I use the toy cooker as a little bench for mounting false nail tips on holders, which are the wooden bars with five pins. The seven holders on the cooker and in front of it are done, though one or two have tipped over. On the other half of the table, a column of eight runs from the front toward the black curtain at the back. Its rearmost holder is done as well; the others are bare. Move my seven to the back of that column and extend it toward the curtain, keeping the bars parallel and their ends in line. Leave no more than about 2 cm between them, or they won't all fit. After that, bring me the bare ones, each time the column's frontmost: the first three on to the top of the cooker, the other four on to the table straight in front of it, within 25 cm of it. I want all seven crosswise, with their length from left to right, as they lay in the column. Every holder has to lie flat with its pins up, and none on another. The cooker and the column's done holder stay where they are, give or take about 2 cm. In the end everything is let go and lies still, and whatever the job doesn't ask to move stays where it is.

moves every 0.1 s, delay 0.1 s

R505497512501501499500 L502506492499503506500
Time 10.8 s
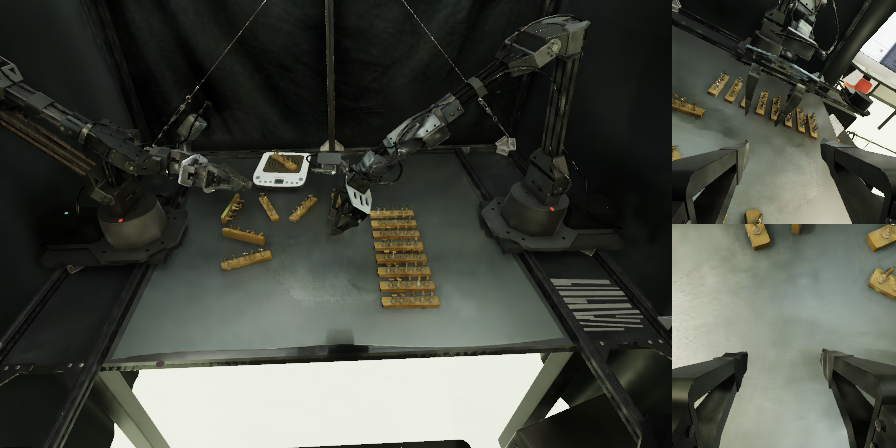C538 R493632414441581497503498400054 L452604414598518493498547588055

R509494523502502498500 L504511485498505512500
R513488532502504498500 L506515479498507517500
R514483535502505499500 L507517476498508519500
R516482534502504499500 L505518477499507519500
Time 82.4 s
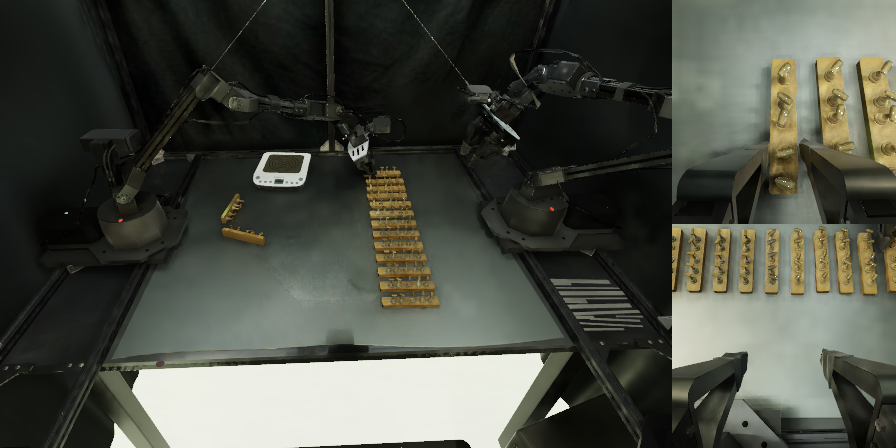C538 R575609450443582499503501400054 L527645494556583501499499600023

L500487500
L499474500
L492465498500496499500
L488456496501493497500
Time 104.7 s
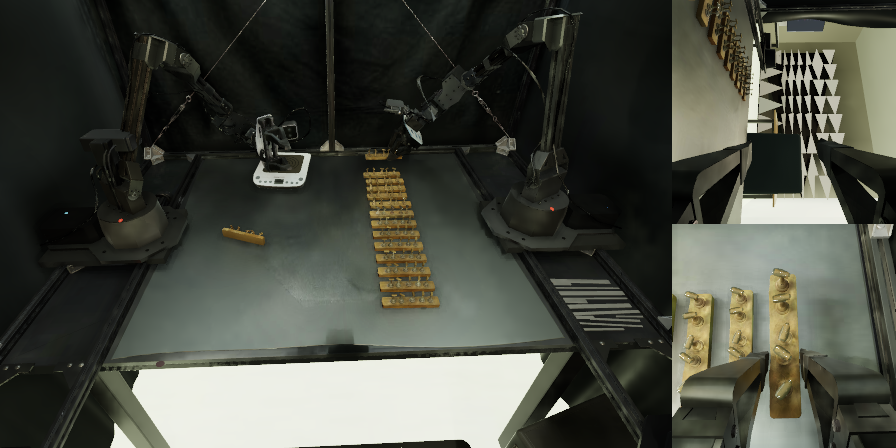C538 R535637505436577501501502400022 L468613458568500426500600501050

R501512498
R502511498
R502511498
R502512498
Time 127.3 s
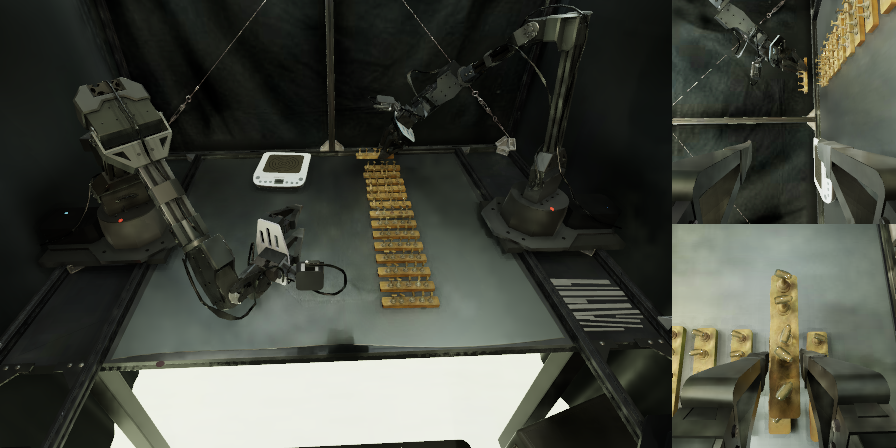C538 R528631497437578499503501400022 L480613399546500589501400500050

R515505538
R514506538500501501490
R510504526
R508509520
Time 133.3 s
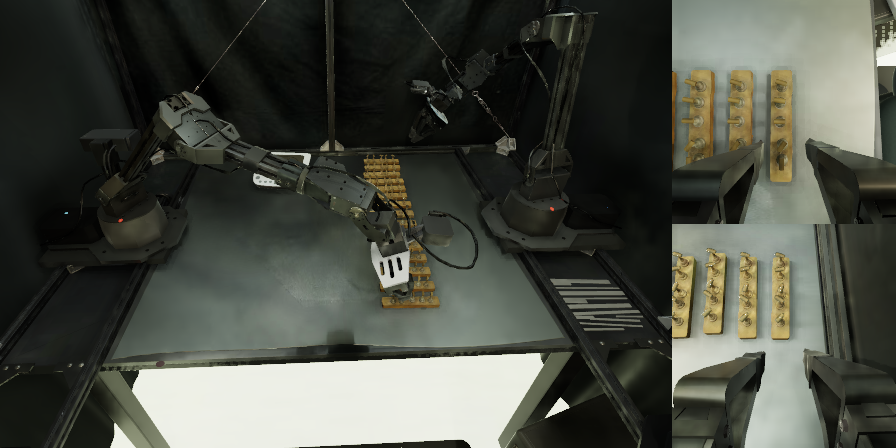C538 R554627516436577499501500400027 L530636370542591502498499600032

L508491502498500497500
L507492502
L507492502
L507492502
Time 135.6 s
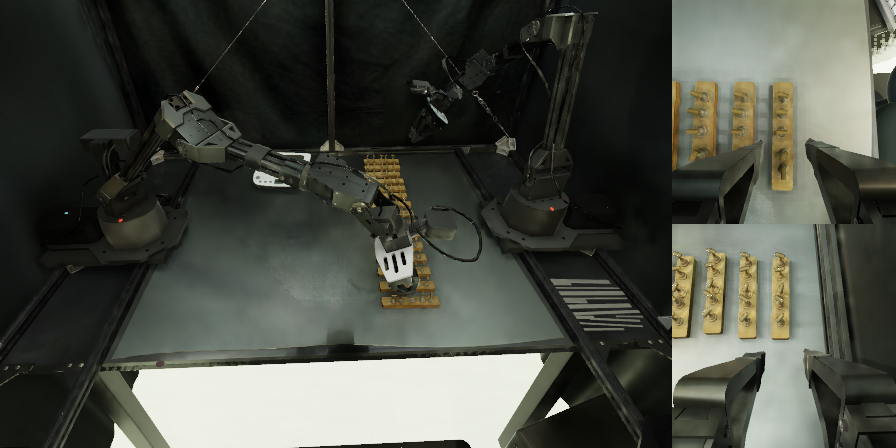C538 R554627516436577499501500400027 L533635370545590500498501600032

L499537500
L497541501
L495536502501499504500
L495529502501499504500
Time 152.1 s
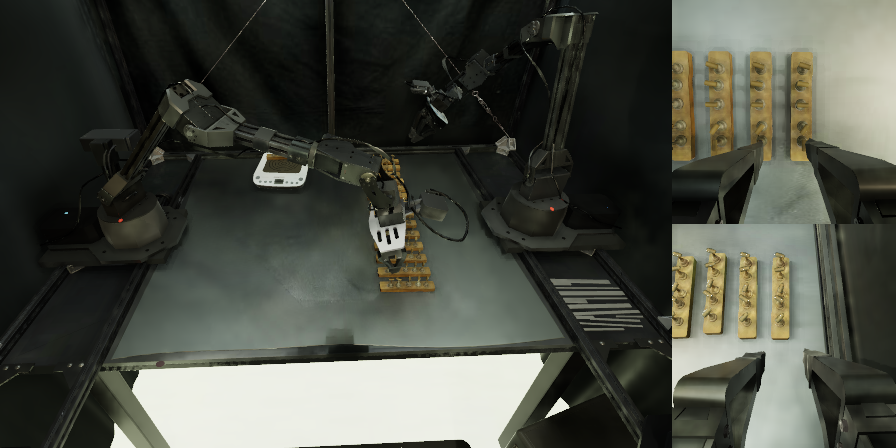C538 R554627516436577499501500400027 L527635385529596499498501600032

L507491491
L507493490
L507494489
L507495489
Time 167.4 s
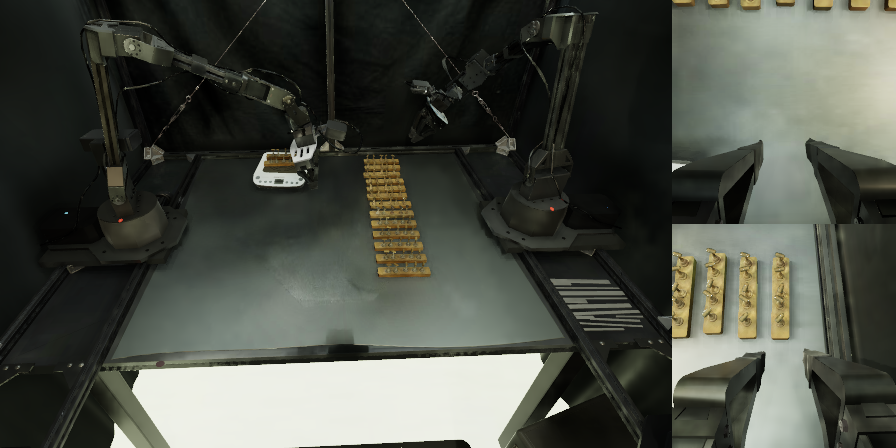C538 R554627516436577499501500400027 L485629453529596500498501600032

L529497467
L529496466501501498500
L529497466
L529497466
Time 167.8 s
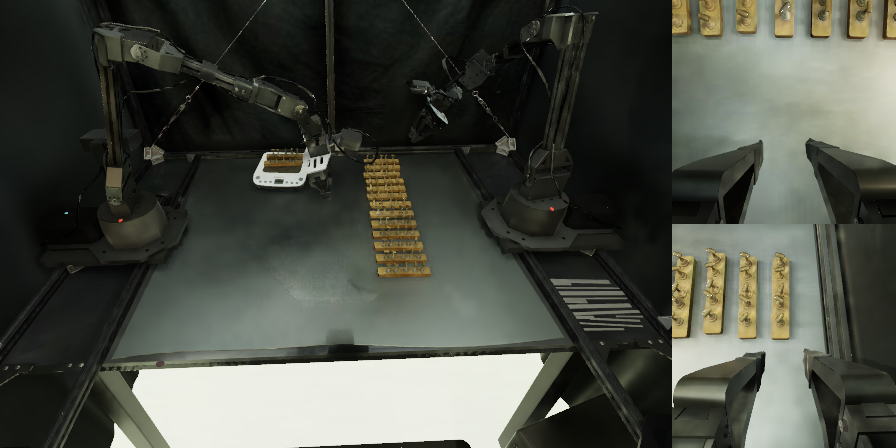C538 R554627516436577499501500400027 L493630442530596500497501600032

L529497465501502498500
L528496465501502498500
L528495465501502497500
L528495465
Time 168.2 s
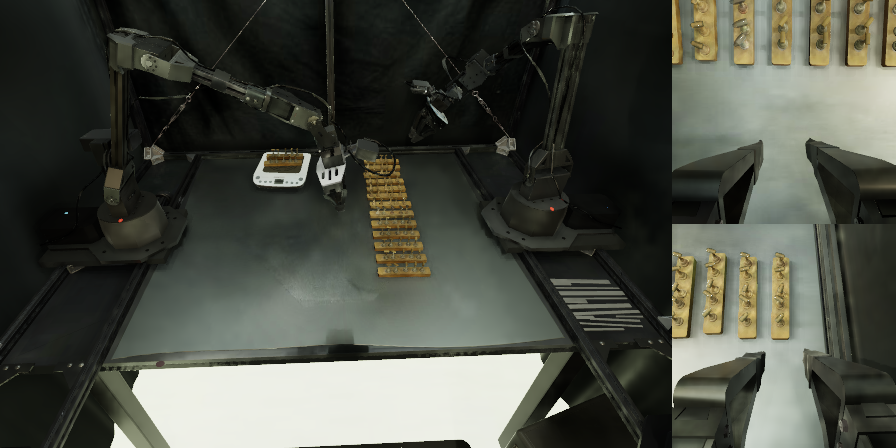C538 R554627516436577499501500400027 L501631431529596500498501600032

L529494464
L528495464
L528495464
L528495464
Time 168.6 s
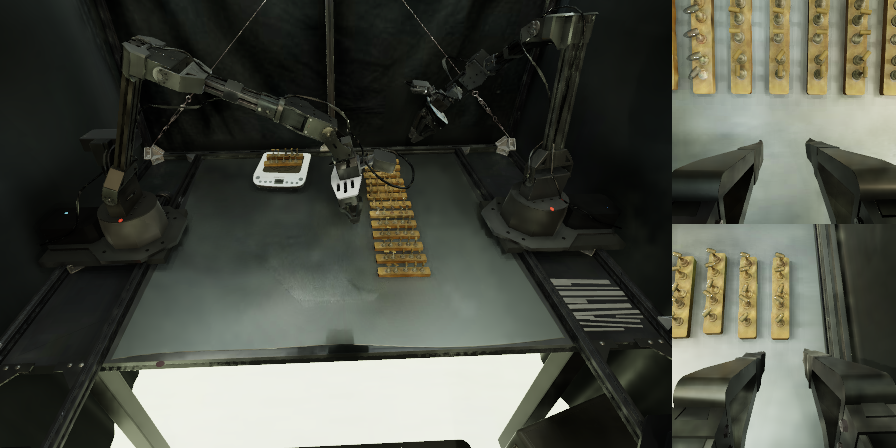C538 R554627516436577499501500400027 L510632420530595500498501600032

L528494464
L527493463
L527492463
L527492462
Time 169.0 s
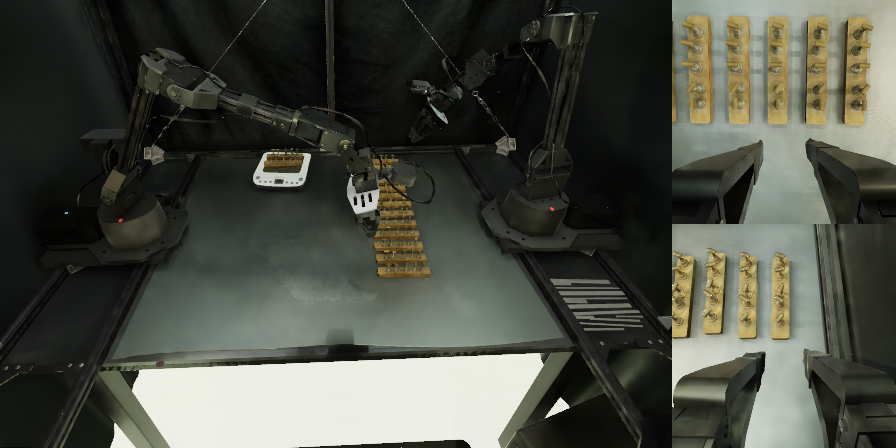C538 R554627516436577499501500400027 L517633410529596500498501600032

L519492474
L517492476
L519491478
L518492478
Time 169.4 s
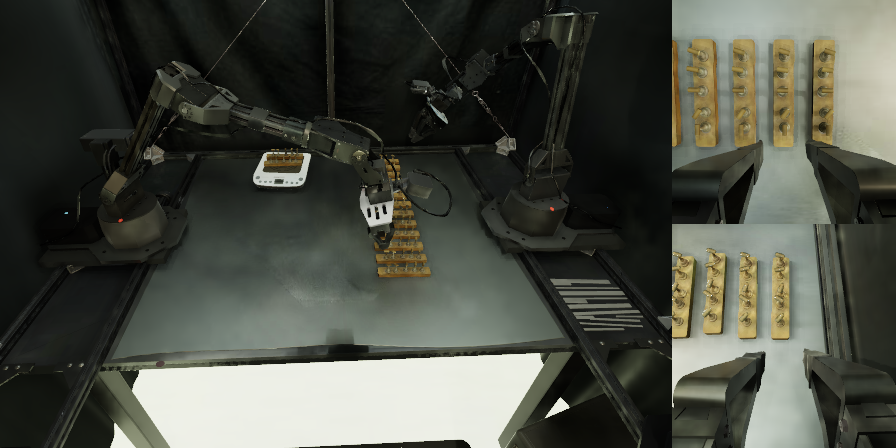C538 R554627516436577499501500400027 L524634401529596500498501600032

L515493479
L513493481
L512492484
L510492486
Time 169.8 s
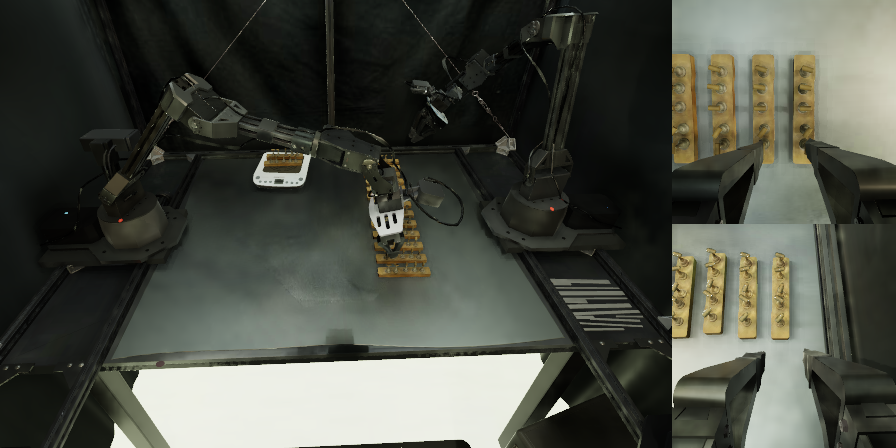C538 R554627516436577499501500400027 L528635396529596500499500600032

L508490490
L508491490
L508493490
L508494489
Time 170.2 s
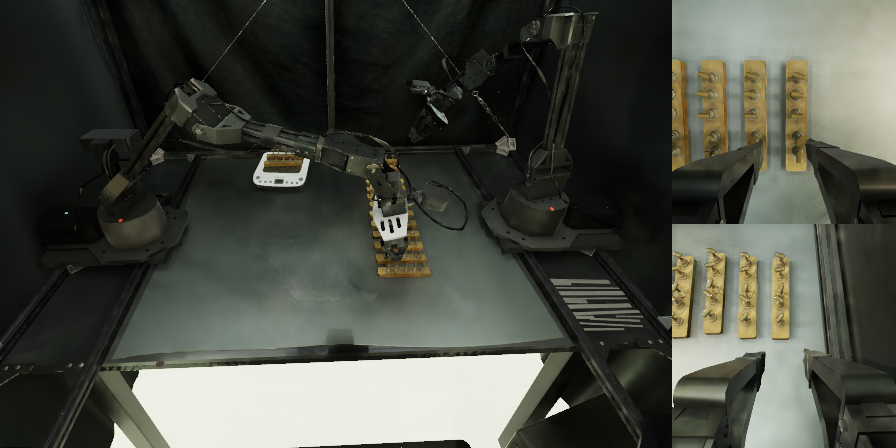C538 R554627516436577499501500400027 L529636394529596500498500600032

L508493488500501497500
L506492490
L505490492
L505489493500500497500
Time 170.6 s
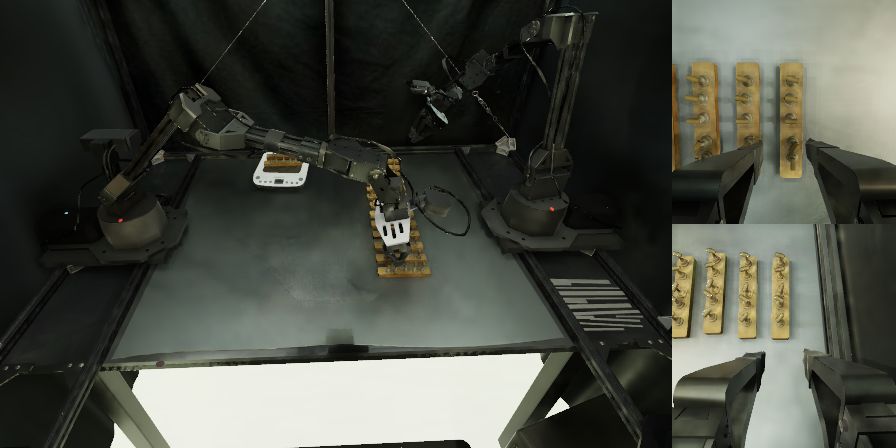C538 R554627516436577499501500400027 L530638393528596500499500600032

L505488494500500497500
L505488494500501497500
L505488494500501497500
L504490495
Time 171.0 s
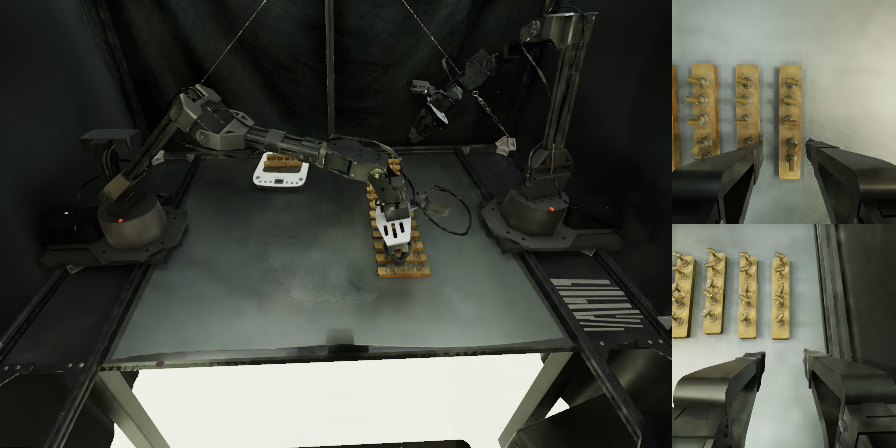C538 R554627516436577499501500400027 L531637393529596500498500600032

L502493496
L501495498
L501496499
L501496500
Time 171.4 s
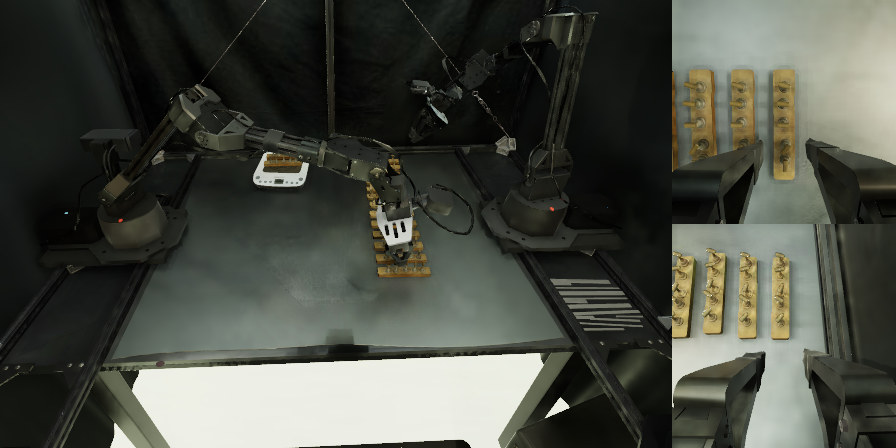C538 R554627516436577499501500400027 L531636391530595500499500600032

L500497500
L500498500
L500497500
L500497500
L500498500
L500498500
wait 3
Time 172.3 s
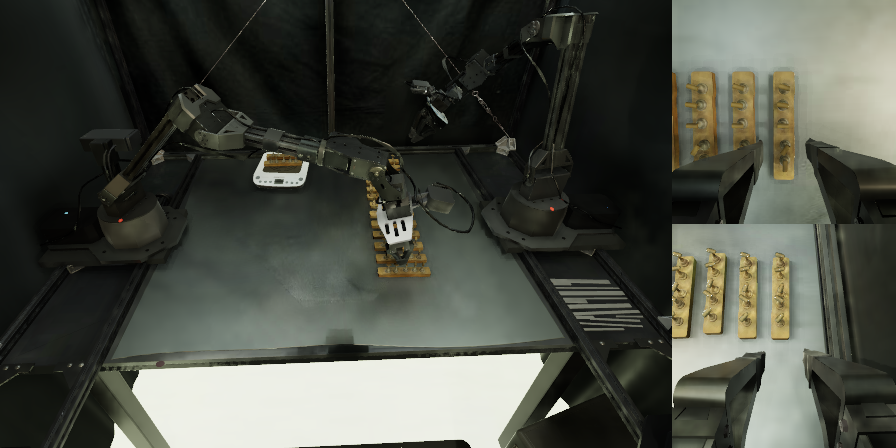C538 R554627516436577499501500400027 L531635391531595500499500600032

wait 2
L500514500
L500530500
L500536500
L498539501
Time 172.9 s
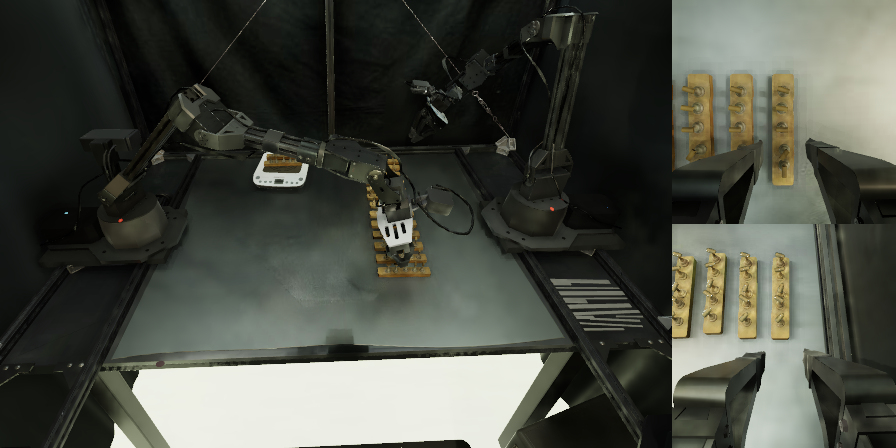C538 R554627516436577499501500400027 L532637391533594499499501600032

L497534501
L497526501
L497520502
L496517502
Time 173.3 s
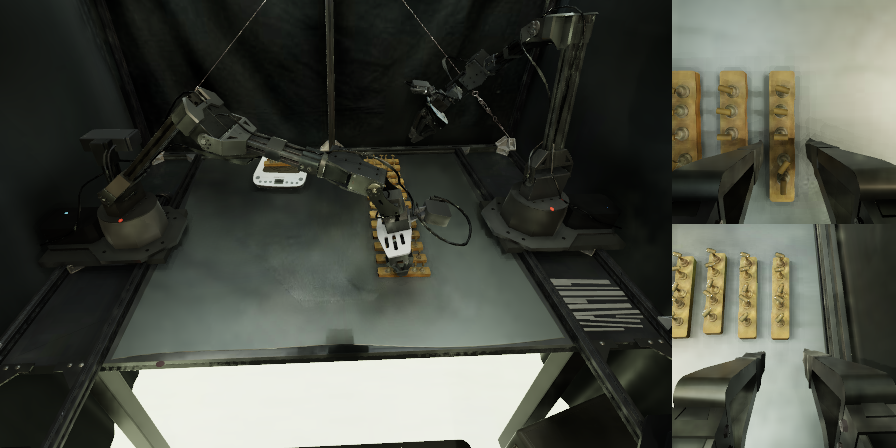C538 R554627516436577499501500400027 L532643391533594499499501600032

L496515502
L496515502
L497514502
L497514502
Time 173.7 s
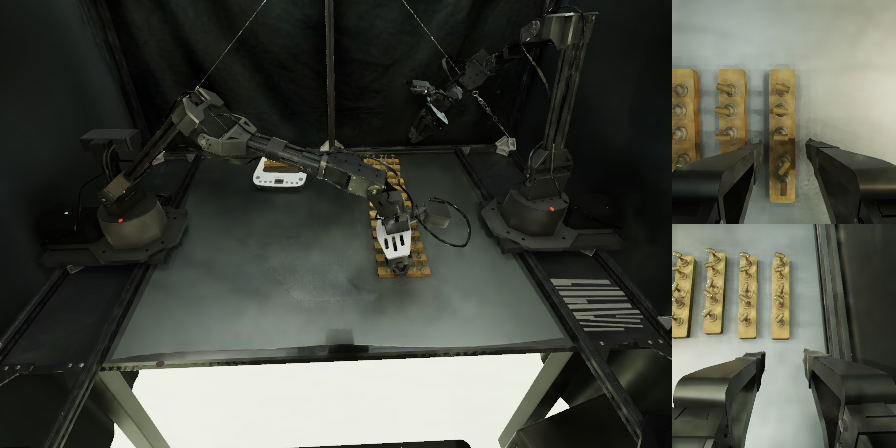C538 R554627516436577499501500400027 L532644391533594499499501600032

L497511501
L499506501
L499504501
L500502501
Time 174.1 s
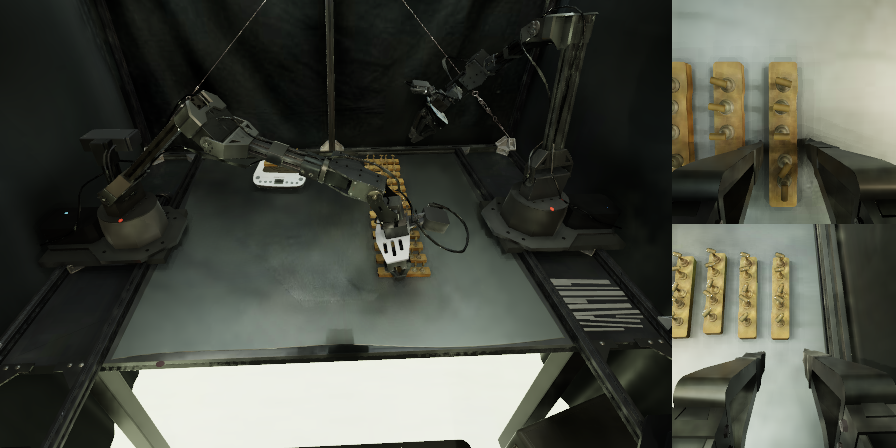C538 R554627516436577499501500400027 L532647391531595500499501600032

L500502501500500500468
L500502501500500500468
L499502502501500500479
L500502502501500500479
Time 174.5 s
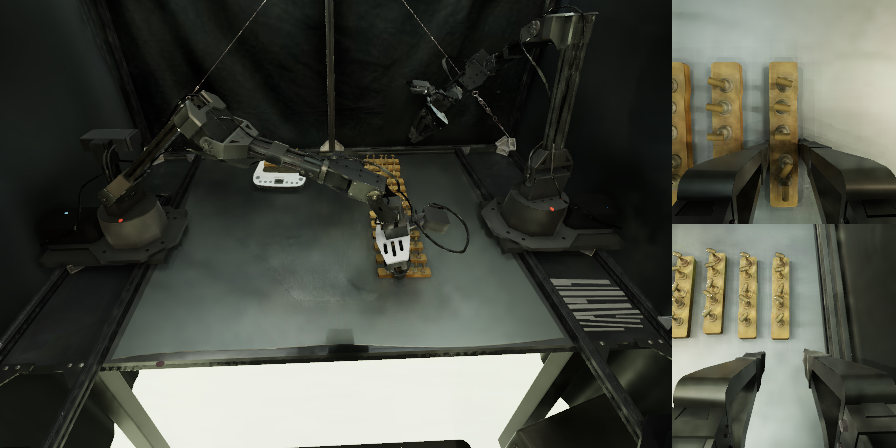C538 R554627516436577499501500400027 L532647391532595500499501600022

L499502502500500500479
L499488502
L499473501
L499464501
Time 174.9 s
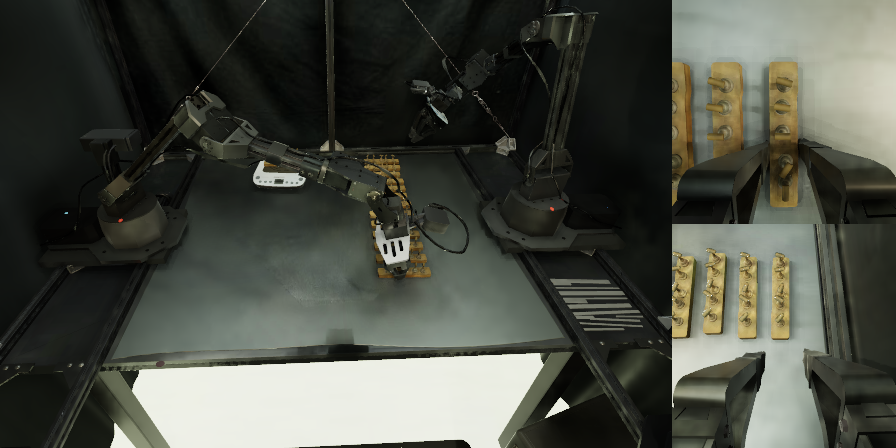C538 R554627516436577499501500400027 L531646391531595500499500600022

L503455500
L507459499499500496490
L507469499499500496490
L506477499499500496490
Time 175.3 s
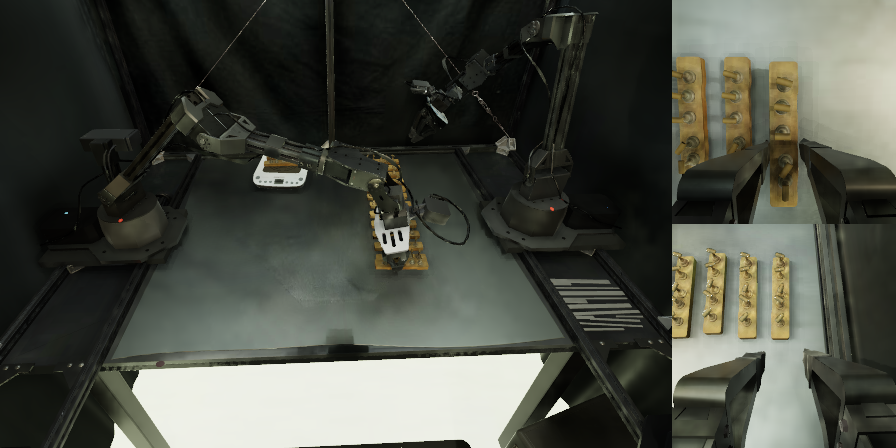C538 R554627516436577499501500400027 L530640391528596501498500600022

L506479499499501496490
L506480499499501496490
L506480499499501496490
L506483499499500496490
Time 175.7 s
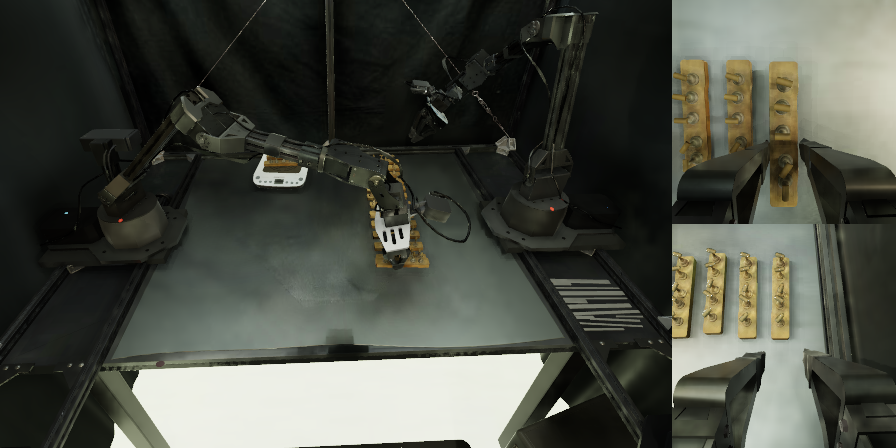C538 R554627516436577499501500400027 L530638391529596501499500600022

L504489500
L502495500
hold
hold
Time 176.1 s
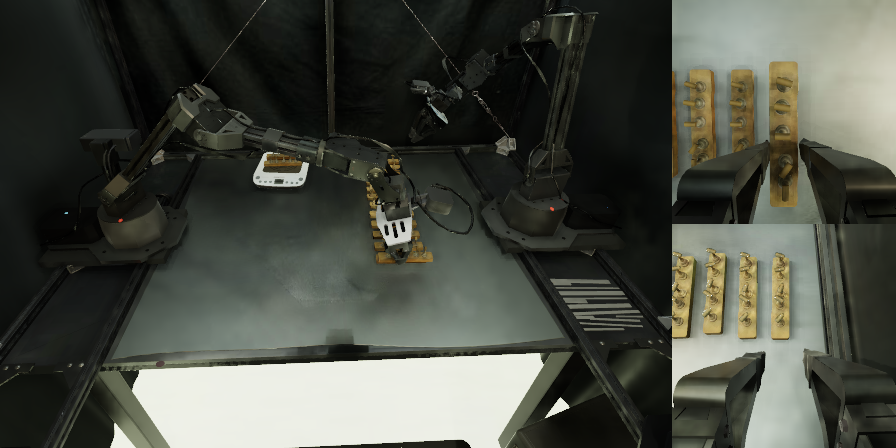C538 R554627516436577499501500400027 L531635391531595500499500600022

hold
L493499509
L485499520
L478500530
L474503535
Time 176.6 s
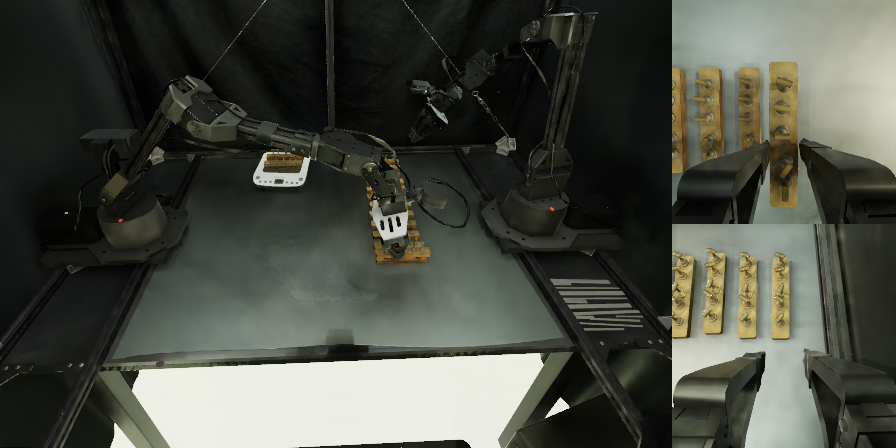C538 R554627516436577499501500400027 L529633394533594500500500600022

L473504535
L472505533
L471506533
L470507533
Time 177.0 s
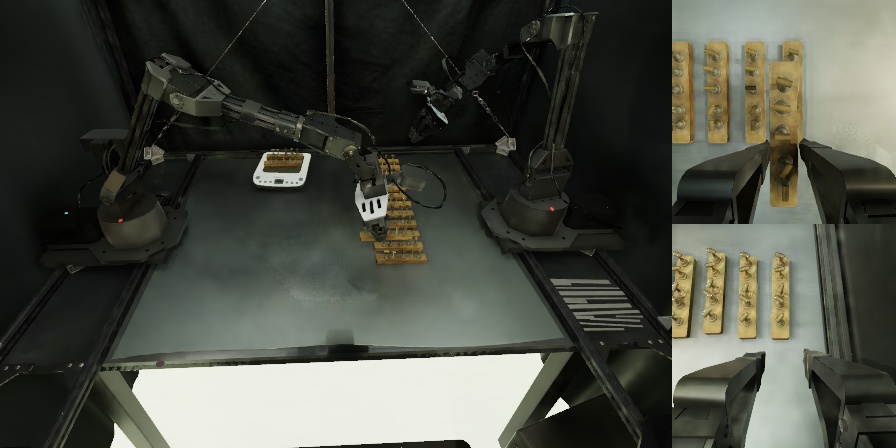C538 R554627516436577499501500400027 L521631406533594500499500600022

L471507533
L471507533
L470508533500499503490
L470508532500499503490
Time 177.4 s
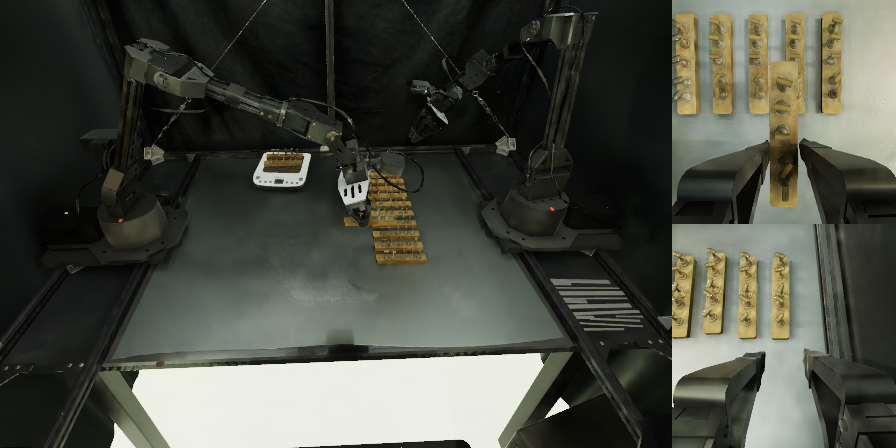C538 R554627516436577499501500400027 L512630417534594500499500600022

L470509532500499503490
L470510532500499503490
L469510531499500504490
L469510531499500504490
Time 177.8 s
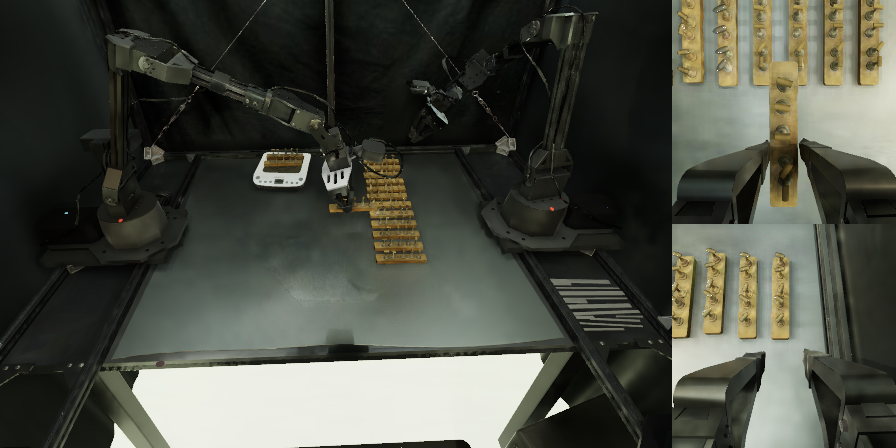C538 R554627516436577499501500400027 L504628428534594501499499600022

L469510531499499504490
L469510531499499503490
L469511531499499503490
L469510531499499503490
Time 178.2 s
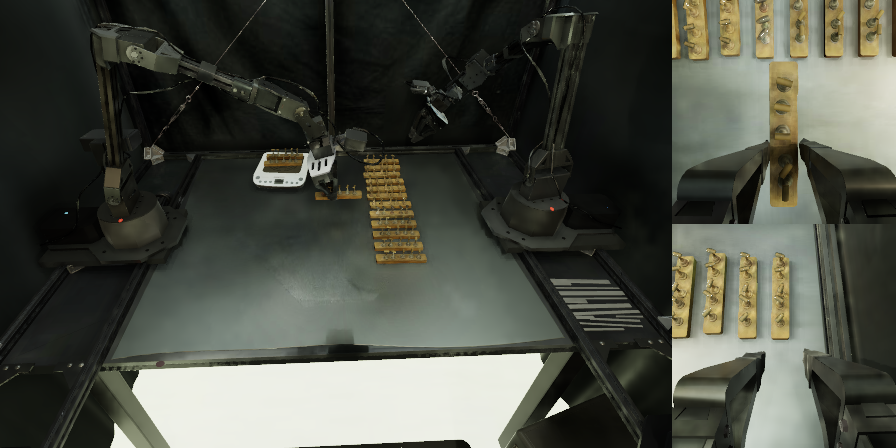C538 R554627516436577499501500400027 L495627439534594501500499600022

L469511530499498504490
L469511529499499504490
L469511529498499504490
L469512529498499504490
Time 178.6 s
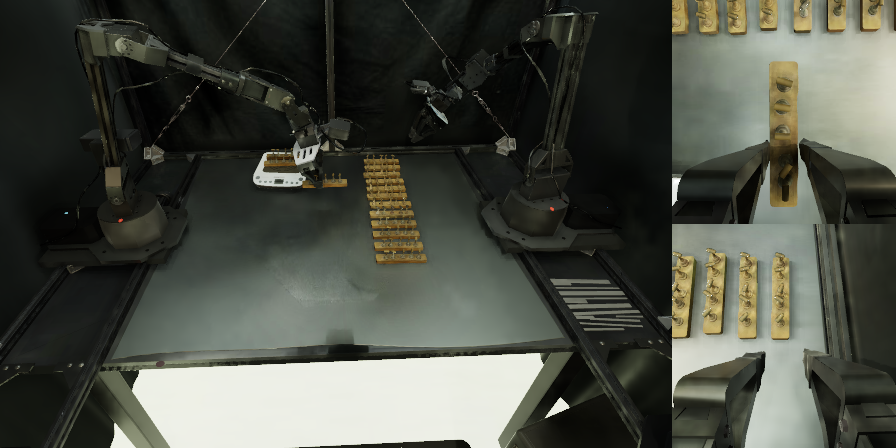C538 R554627516436577499501500400027 L486626450535594502500498600022

L468512529498498504490
L468512528498499504490
L468512527497499504490
L469512527497499504490
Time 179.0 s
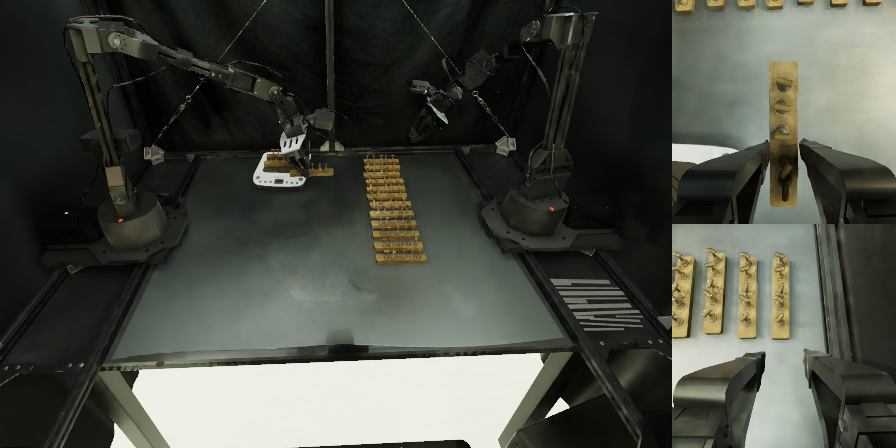C538 R554627516436577499501500400027 L478625462535594503500497600022

L469512526497498504490
L469512526497498504490
L468512526496499504490
L469512526496499504490
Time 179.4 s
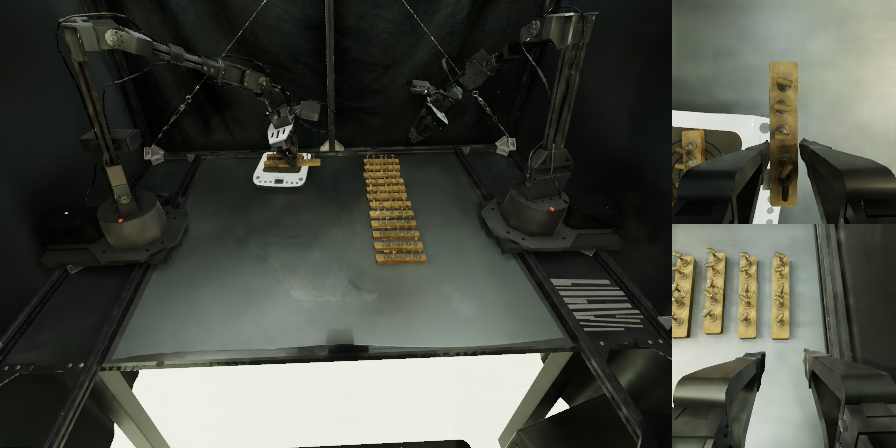C538 R554627516436577499501500400027 L469624473534594504500496600022

L469513526496499504490
L472512524496499504490
L480512515496499503490
L485516512497499502490
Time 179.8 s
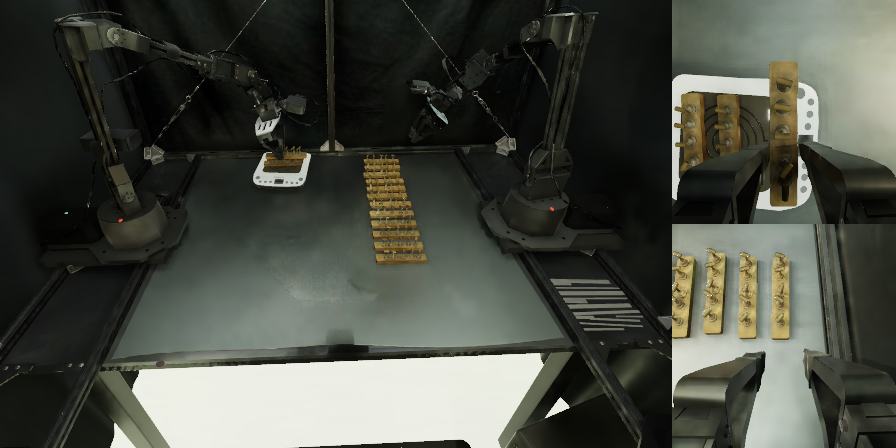C538 R554627516436577499501500400027 L459624483533594503499497600022

L488520511497499502490
L488523510497499502490
L489528506496499503490
L492530500495499503490
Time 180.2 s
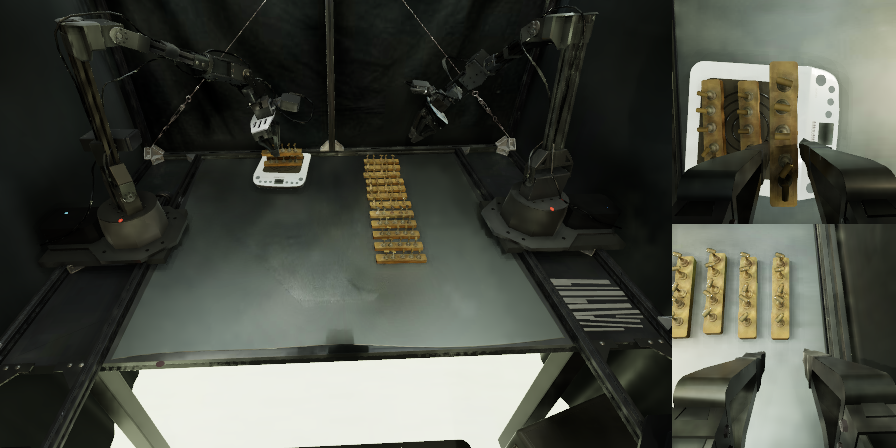C538 R554627516436577499501500400027 L456625488534594505499495600022

L494530495494499503490
L494529493495499504490
L494527493495499504490
L494527493495500504490
